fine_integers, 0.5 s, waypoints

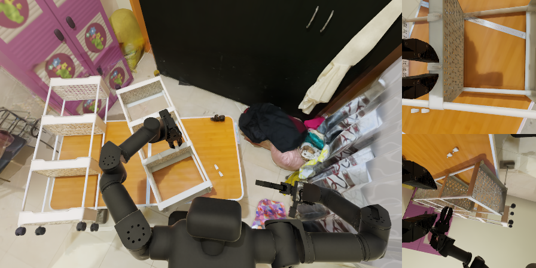R 270 -255 291, 24 94 -26, -16 30 94, 46. L 483 188 229, -9 -5 -100, 46 -89 0, 21. Camera 46 45 1427, 39 0 -92, 3 -100 1
27024,-25488,29102,224,22938,17021,4617,48336,18845,22917,30253,7293,-1500,2120

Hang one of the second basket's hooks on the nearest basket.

26946,-25581,29193,259,22908,17051,4646,48136,18838,21517,30293,7153,-1501,1585
